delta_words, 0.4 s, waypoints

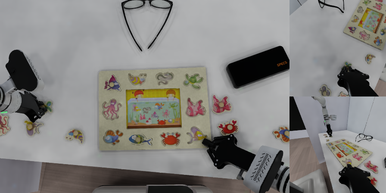R 129 832 69, -71 56 43, 52 0 86, 0. L -315 835 165, 15 99 8, 50 0 -87, 14. Camera 852, -4 97 23, 100 4 0

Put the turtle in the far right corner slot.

R right 3 down 5 near 3 tipnear 1 tipright 1 L right 2 up 1 away 2 cw 1 close 14
